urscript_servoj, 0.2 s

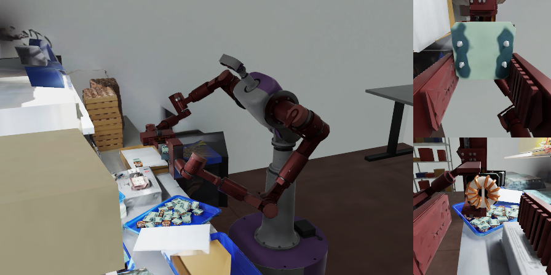R joints -6 50 31 -91 148 48 -92, 623 -58 194, 1 100 0, 100 -1 -1, 48. L joints 15 91 -69 -86 -90 69 -31, 609 2 194, 0 -100 0, 0 0 100, 35. Base. Head 0 55. Camera 1022 1661 873, -32 -88 -34, -94 34 0
servoj([-0.0984, 0.8672, 0.5401, -1.5801, 2.5894, 0.8383, -1.6083]) # right
rq_move(121) # right
servoj([0.2601, 1.5907, -1.2014, -1.5003, -1.5774, 1.2026, -0.5453]) # left
rq_move(157) # left
set_base([0.000, 0.000, 0.0000])
set_head([-0.0001, 0.9558])

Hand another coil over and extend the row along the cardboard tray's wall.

servoj([-0.0977, 0.8956, 0.5372, -1.5737, 2.5766, 0.8275, -1.6033]) # right
rq_move(188) # left
set_base([0.000, 0.000, -0.0007])
